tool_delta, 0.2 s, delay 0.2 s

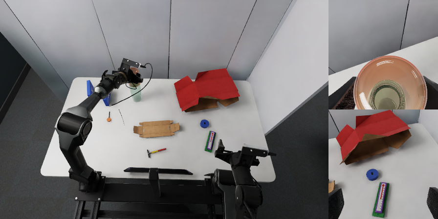R 281 714 260, 10 46 88, 98 11 -17, 94. L -166 747 670, 26 63 73, 94 0 -33, 65. Camera 978, 0 86 51, 100 0 0

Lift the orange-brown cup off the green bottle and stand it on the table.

L558498448501501500495
